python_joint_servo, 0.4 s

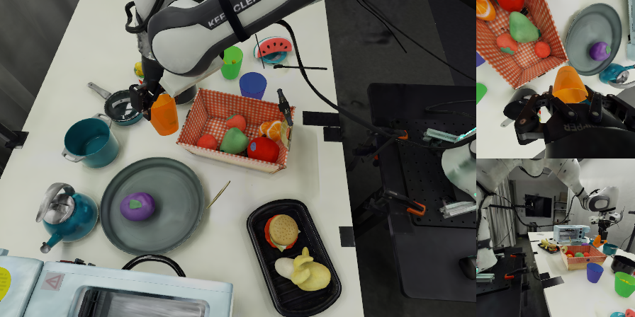R joints -4 41 -5 -86 19 136 19, 756 -66 158, 19 14 -97, 59 77 23, 76. Camera 551 354 739, 3 -46 -89, -100 -6 0
arm.servo_j([-0.064, 0.712, -0.079, -1.501, 0.323, 2.376, 0.326])
arm.gripper.move(0.076)

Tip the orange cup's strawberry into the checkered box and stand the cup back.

arm.servo_j([-0.155, 0.713, -0.060, -1.416, 0.466, 2.092, 0.508])
arm.gripper.move(0.036)
